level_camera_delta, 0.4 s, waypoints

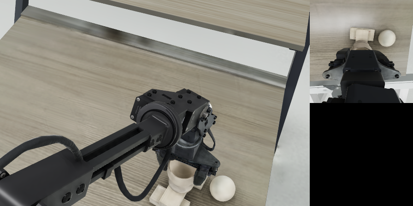R 43 516 266, 1 100 1, 90 0 -43, 48. Camera 593, 0 80 61, 100 0 0

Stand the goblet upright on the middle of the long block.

R500500500500500500508
